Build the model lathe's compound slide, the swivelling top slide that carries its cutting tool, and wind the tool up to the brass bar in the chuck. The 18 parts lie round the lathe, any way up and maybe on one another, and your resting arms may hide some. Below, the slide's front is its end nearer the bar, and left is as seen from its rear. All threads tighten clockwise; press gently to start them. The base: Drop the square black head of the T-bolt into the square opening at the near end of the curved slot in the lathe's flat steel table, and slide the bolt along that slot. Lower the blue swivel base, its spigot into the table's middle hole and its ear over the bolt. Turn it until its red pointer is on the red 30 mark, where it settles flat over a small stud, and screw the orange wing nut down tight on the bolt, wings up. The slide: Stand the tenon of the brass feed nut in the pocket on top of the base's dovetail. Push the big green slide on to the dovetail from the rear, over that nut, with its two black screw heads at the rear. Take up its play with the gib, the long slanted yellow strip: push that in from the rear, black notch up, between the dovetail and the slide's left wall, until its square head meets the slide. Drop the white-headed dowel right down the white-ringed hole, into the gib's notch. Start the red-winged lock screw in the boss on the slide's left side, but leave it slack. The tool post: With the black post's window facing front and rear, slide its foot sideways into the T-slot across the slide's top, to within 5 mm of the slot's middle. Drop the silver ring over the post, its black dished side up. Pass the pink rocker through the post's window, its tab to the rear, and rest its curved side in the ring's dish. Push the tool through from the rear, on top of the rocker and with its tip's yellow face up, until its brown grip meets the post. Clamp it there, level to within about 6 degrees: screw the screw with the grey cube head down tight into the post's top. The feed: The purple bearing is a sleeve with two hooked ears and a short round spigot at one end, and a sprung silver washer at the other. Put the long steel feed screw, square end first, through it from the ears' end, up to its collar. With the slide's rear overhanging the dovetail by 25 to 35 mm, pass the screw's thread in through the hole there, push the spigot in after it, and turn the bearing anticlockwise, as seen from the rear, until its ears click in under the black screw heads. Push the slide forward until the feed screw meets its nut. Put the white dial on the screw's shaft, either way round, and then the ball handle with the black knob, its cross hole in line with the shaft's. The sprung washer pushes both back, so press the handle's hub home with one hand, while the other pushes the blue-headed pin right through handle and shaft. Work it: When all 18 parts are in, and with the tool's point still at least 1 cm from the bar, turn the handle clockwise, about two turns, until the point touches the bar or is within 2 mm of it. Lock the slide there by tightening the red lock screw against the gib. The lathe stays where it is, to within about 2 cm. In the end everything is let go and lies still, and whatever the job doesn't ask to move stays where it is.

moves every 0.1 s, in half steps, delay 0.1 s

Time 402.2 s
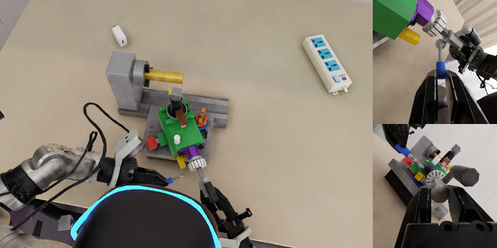C563 R509655289452480585569432524020e547646214 L492655292591542493526431432010e417629268

R498500511
R499502513
R496500517
R495500515
